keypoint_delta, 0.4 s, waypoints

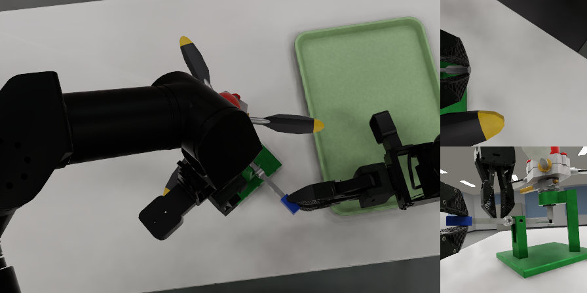R 126 999 199, -98 4 -19, 5 100 -7, 14. L -6 996 204, -1 100 -1, -67 1 74, 13. Camera 1082, 0 96 29, 100 0 0

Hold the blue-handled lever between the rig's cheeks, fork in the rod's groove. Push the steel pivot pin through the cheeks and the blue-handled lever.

R492501508500514499499486500 L500500500509500490491500509
